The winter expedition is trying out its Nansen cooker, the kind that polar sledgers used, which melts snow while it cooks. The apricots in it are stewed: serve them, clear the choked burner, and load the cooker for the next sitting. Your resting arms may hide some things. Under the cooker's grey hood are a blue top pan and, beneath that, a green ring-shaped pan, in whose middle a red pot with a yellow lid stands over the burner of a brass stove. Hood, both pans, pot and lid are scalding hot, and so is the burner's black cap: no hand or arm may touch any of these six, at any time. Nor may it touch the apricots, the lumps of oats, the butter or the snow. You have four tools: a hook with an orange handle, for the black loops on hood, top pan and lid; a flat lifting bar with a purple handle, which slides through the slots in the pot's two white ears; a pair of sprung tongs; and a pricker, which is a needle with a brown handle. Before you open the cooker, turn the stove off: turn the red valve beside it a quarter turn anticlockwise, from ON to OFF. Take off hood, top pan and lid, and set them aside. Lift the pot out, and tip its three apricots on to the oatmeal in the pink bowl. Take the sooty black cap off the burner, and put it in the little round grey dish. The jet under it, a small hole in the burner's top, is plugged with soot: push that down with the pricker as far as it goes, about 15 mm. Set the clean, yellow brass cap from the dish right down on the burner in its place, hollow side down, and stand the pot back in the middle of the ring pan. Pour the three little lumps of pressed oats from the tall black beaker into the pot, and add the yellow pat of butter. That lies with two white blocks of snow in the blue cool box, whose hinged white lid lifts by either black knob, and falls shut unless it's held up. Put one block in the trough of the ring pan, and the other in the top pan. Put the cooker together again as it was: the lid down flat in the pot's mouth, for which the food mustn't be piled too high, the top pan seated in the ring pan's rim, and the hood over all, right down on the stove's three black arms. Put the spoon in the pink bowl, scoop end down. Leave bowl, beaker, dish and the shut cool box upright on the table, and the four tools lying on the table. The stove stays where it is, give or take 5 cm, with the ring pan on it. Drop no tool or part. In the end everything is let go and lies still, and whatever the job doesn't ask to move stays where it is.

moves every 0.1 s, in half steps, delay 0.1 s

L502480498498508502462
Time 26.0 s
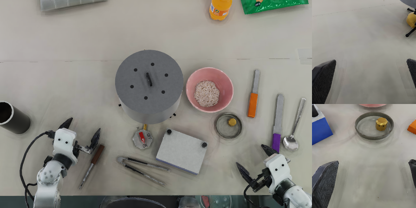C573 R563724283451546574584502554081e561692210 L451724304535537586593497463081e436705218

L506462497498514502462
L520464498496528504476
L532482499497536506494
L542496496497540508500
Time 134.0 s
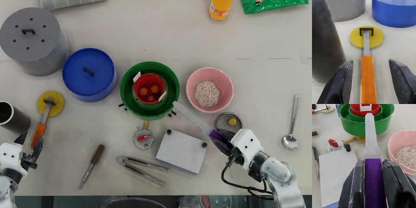C573 R535700292430538560565500576020e572676219 L418720296523537590597502474039e428697214

R485492514
R490494515
R492496515
R492494515506500499490
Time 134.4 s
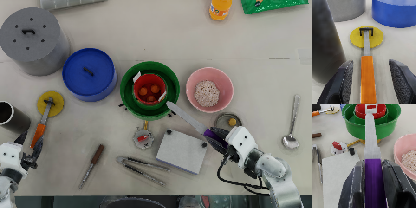C573 R531701293428538558563502578020e572677221 L418720296523537590597502474039e428697214

R495492513506500499490
R501488510506502499490
R505488508506502499490
R503486508506502499490
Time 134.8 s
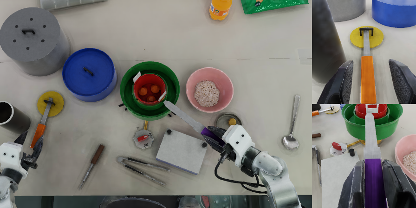C573 R530702294428538558563502578020e572678222 L418720296523537590597502474039e428697214

R503484508508500499490
R503484508508500499490
R503486508508500499490
R503490506
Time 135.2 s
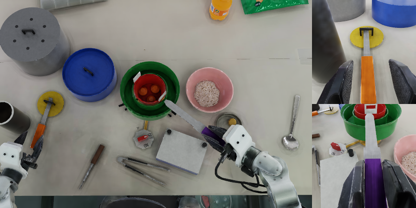C573 R530701294428537558563501577020e572678222 L418720296523537590597502474039e428697214

R502494504
R502496502
hold
hold
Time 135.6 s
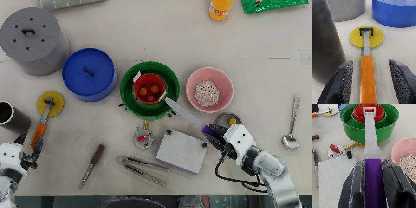C573 R531700295428536559563500577020e572678222 L418720296523537590597502474039e428697214

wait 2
R496502504
R493502507498500498490
R488504505
R488510503
